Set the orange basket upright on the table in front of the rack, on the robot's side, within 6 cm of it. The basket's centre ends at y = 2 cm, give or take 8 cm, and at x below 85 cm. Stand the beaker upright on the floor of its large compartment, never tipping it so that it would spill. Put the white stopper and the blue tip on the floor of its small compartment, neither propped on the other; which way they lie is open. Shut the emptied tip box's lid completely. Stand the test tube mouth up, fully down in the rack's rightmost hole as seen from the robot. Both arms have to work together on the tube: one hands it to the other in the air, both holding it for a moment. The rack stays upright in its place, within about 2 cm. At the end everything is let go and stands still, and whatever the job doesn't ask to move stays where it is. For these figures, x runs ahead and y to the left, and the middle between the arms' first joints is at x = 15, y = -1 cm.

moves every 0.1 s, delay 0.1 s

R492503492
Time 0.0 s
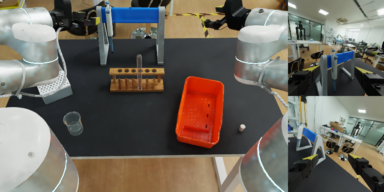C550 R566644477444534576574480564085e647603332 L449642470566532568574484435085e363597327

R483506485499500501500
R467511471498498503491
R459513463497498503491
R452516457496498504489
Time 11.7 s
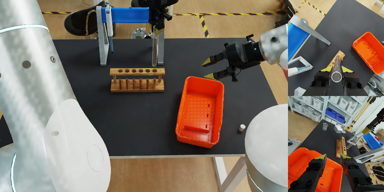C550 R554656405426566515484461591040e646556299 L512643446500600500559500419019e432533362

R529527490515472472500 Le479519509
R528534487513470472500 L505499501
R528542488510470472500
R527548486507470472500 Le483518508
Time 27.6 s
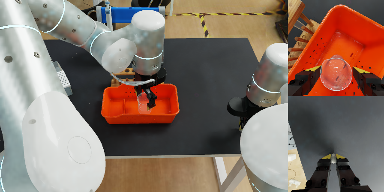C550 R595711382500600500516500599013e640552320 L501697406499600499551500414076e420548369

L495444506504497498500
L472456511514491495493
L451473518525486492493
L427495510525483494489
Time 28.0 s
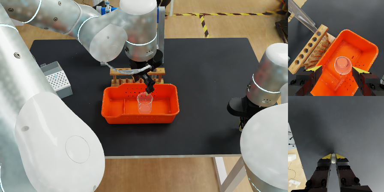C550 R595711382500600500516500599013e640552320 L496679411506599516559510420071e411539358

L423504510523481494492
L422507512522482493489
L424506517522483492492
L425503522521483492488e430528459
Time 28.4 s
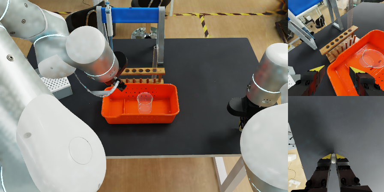C550 R595711382500600500516500599013e640552320 L468680416509585551580524445058e404534346

L432498524520483490492e401556437
L431498519518482487489
L428500515516481486492
L425501516513482487489e438585415
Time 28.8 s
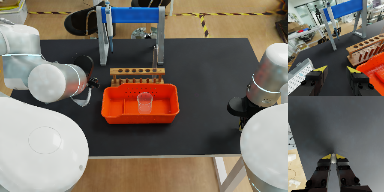C550 R595711382500600500516500599013e640552320 L442681425507567574593522472044e374555325

L424501517512483487492e451593415
L421505515510482486490
L426504515507485489493
L446502513505489493494e494546465
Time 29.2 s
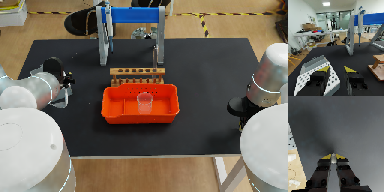C550 R595711382500600500516500599013e640552320 L417682431503553585600506493030e357584299

L461502509503492496500e496544470
L479501503502494495500
L486498503501497499500
L495497502
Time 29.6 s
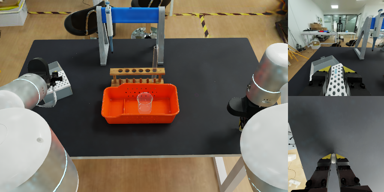C550 R595711382500600500516500599013e640552320 L405683434499550586600500501026e356596290

L497498501
L498498501
L498498501
L498499501
hold
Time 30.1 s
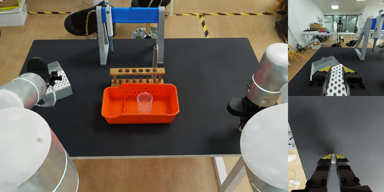C550 R595711382500600500516500599013e640552320 L405683434499550587600499502026e356597290

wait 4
R500488500 L500506505
R500476500 L499511510
R500458502 L501516514
R499447502 L502517515e501524512
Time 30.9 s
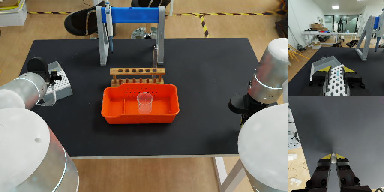C550 R596707382500600499516501599013e639549318 L404684436498550587600500502026e356598292

R494440504 L502517512e502526508
R488438504 L501516510
R469451507502498500490e473465485 L501513507
R452465510502497500490e473473507 L502512505
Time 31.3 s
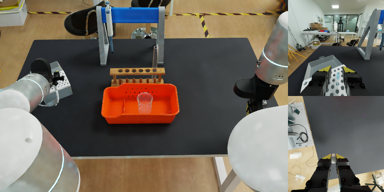C550 R593683382500600499517501599013e630533305 L404691441498550587600500502026e356607295

R438486507500496500490 L503508502
R434498507500495500490 L503504500e501511497
R433504507500494501490 L503502499e501511495
R434504507500495501490 L501501499
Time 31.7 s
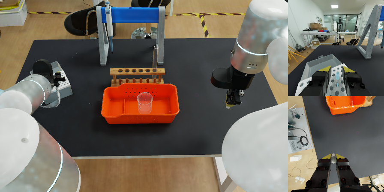C550 R571677386500600500515500599013e621526315 L404693442498550587600500502026e357610296

R435504507500495500490
R434504508500494500490e466499550
R433504508500494500490
R434505508500495500490
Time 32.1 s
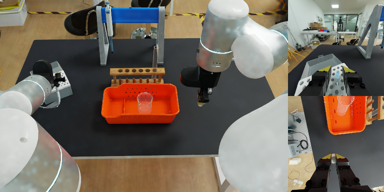C550 R547678389501600500511500599013e610526333 L404693442498550586600500502026e357611295

R434504509500495501490 Le501508496
R434503509500495501490e477516540 Le501509496
R434503509500496500490e479520539
R431502512501496501490
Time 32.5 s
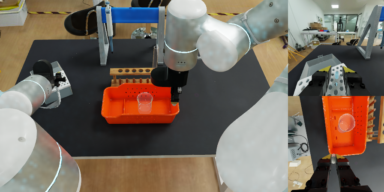C550 R523681392501600499508501600013e598529350 L404693442499550587600499502026e357613294

R431502512501495502490
R433502510501495501490e476527537
R433502510501496501490e479533536
R428500511501496503490
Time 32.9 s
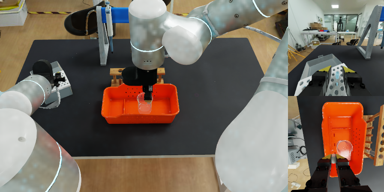C550 R500682396502600499504501600013e588538364 L404693442499550587600500502026e357613294

R429501511500497502490
R431503510500497501490e470539533 Le501507497
R443515508501497502490e477545531 Le501507496
R453528506500498503490
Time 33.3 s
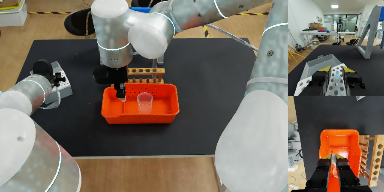C550 R475684400502600500501500600013e577550376 L404693442499550587600500502026e357614294

R479543501
R493550500
R502547499e490531512
R504542499e493530510
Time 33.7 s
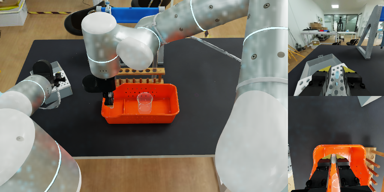C550 R466699401500600500499500600013e569563383 L404693442499550587600499502026e357615293

R500529499
R503522500
R501510501
R501504501
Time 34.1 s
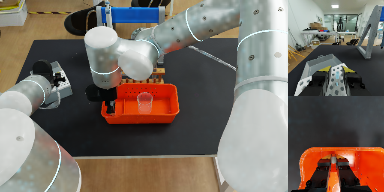C550 R467709400500600500499500600013e566570386 L404693442498550587600500502026e357615293

hold
hold
hold
R500501501500500500515 L500501500500500500474
R500501501500500500515 L500502500500500500474
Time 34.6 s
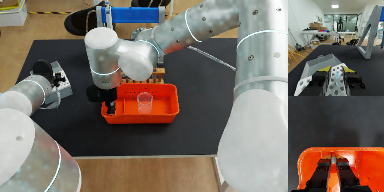C550 R467710401500600500499500600014e566570386 L404693442499550587600500502019e357615293

R501500500500500500511 L500501500500500500488
R500498499 L500501500500500501493
R500487499 L499501500500500501493
R500476500e516493496 L500501500500500500493
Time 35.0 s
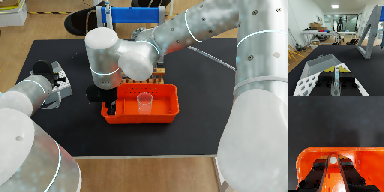C550 R467710401501600499499501600026e567570386 L404693442498550587600500502007e357615293

R497457502e523487493
R497447502
R501441502
R504440502
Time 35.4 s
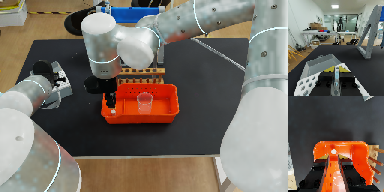C550 R468698400502600499500501600026e573566384 L404693442498550587600500502007e357615293

R527452502501500502511
R547465502501500502511
R565478502501501500516
R570484501500501499511
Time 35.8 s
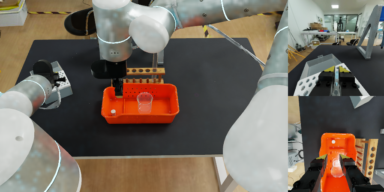C550 R480678401499600500498500600038e589555374 L404693442498550587600500502007e357616293

R570485500500501499515
R569484500500502500511 Le501505497
R568483500500502500515 Le501506497
R568484500500503500511e542481448
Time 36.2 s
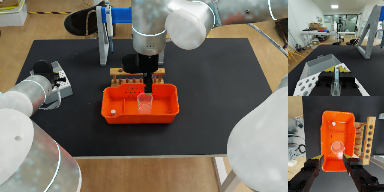C550 R506672401500600500497500600057e609547359 L405693442499550587600500502007e358616293

R568484500500503500515e538482446
R569484500500502499511
R562485499500503500513
R554486500500503501509
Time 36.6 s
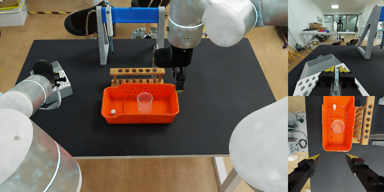C550 R528667401501600500496500600073e622542341 L405693442499550587600500502007e358617292

R539490499500502500507
R527493500
R512496498
R504498499
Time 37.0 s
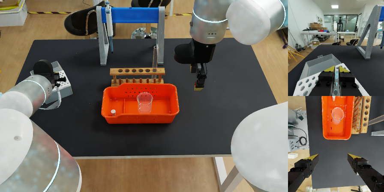C550 R545663401501600500499500600083e630541327 L405693442499550587600500502007e358617292

hold
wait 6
L499489499
L499478499
L499465500
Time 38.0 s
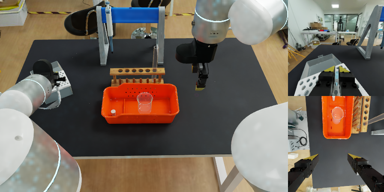C550 R546662401501600500499500600083e630541326 L404693442498550586600499502007e358616292

L500460501
L501456501
L502454501e498476492
L522466493491500499493e499466499
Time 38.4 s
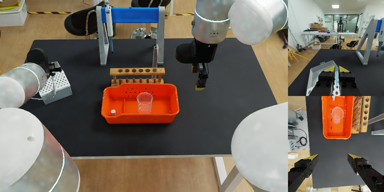C550 R546662401501600500499500600083e630541326 L404680442498551586600499503007e356605291

L541480484481498497493
L561488481477500498493
L569496480476500497493
L570500479475500497493e509465545
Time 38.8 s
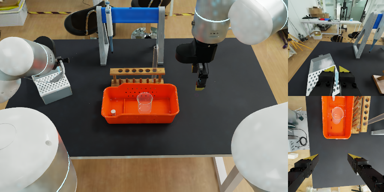C550 R546662401501600500499500600083e630541326 L416673435495574567600498509007e357586297

L567500480475500497493
L566499482475500497493
L564500483475499497493
L563501484476499497493
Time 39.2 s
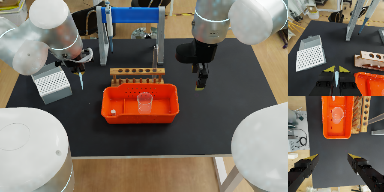C550 R546662401501600500499500600083e630541326 L440675424498595533599497515007e362575316

L562502484476499497493
L559507485476498497493e532494562
L555511487477498497493e535499560
L535529493485500499493
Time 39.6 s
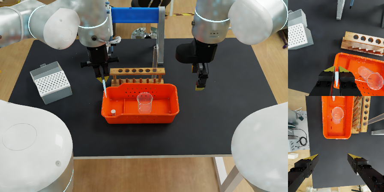C550 R546662401501600500499500600083e630541326 L463678415502600496598498520007e372573338

L517545498494500500493
L504552496497500501493
L499551496
L499544497
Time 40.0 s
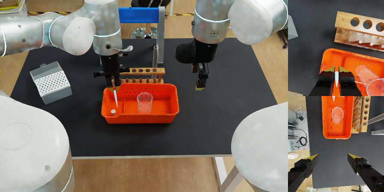C550 R546662401501600500499500600083e630541326 L470694415503599487598499520007e379579350

L499537498e509509513
L499526499e508504510
L499519498
L500509499
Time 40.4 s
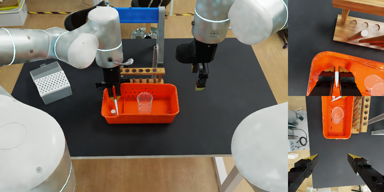C550 R546662401501600500499500600083e630541326 L470706414503599487598500520007e381583354

L500503499
hold
hold
L501499500500500500514
L501499500500500500512
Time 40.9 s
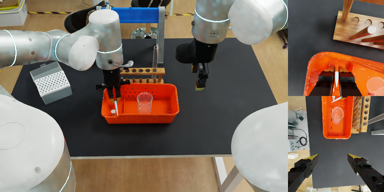C550 R546662401501600500499500600083e630541326 L470708414502599486598500520007e382584355

L501499500500500500509
L501498501
L500487502
L500476503
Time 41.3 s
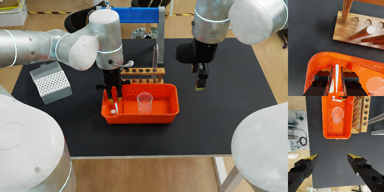C550 R546662401501600500499500600083e630541326 L470708414502599486598500520018e382584355

L500459507
L500448509
L488449520501505498500
L475456527501511498500
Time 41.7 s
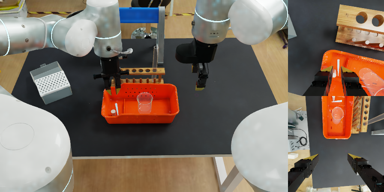C550 R546662401501600500499500600083e630541326 L469695415501599485598502520019e381577352

L456476535501514498500e496485490
L447492540501518498500e498491494
L440500540501518500500
L440500538500518500500
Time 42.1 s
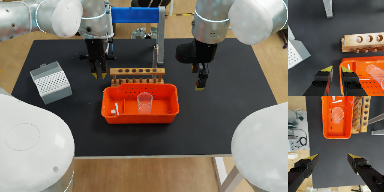C550 R546662401501600500499500600083e630541326 L453684429501599485599498488019e379572349

L441498539500518499500
L440497539500517499500
L441499539500517500505e505501507
L442501539500518500505e508501510
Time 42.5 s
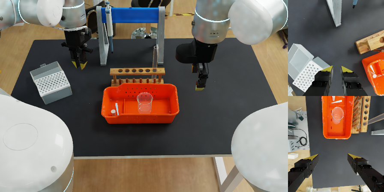C550 R546662401501600500499500600083e630541326 L431684443498599485590495457020e379574349

L442505537500519500500
L442509537500518499500
L443517535500517499500
L444523535500516500500
